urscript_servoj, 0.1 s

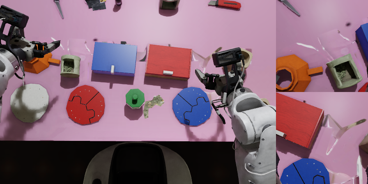R joints -90 -71 92 -127 -68 -5 64, 446 -230 201, 78 22 -59, 28 -96 0, 114. L joints 75 -54 -89 -100 46 -14 -51, 532 316 209, 75 -31 -59, -37 -93 2, 113. Camera 229 3 925, 17 0 -98, 2 -100 0
servoj([-1.5716, -1.2472, 1.6021, -2.2136, -1.1859, -0.0887, 1.1108]) # right
rq_move(13) # right
servoj([1.3031, -0.9355, -1.5511, -1.7517, 0.8078, -0.2482, -0.8885]) # left
rq_move(15) # left

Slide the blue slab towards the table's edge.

servoj([-1.6002, -1.2004, 1.6286, -2.1997, -1.1000, -0.1861, 1.1127]) # right
rq_move(28) # right
servoj([1.3881, -0.9093, -1.5616, -1.8041, 0.7880, -0.3120, -0.8717]) # left
rq_move(30) # left
